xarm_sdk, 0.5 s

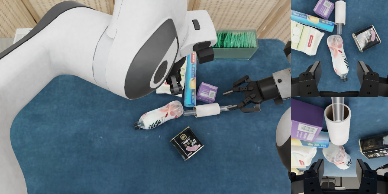R 451 -306 127, -15 78 -61, -98 -19 1, 45. L 400 -66 380, 6 -23 -97, -97 -25 0, 49. Camera 156 -8 860, 36 2 -93, 7 -100 1
right.set_servo_cartesian([450.6, -305.9, 127.0, 179.5, 52.7, -79.5])
right.set_gripper_position(453)
left.set_servo_cartesian([399.5, -65.7, 379.8, -179.9, -13.4, -75.8])
left.set_gripper_position(495)

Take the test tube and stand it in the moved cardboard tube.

right.set_servo_cartesian([467.3, -392.2, 72.3, 179.9, 51.9, -79.6])
right.set_gripper_position(454)
left.set_servo_cartesian([399.5, -65.6, 379.6, -179.8, -13.4, -75.9])
left.set_gripper_position(500)
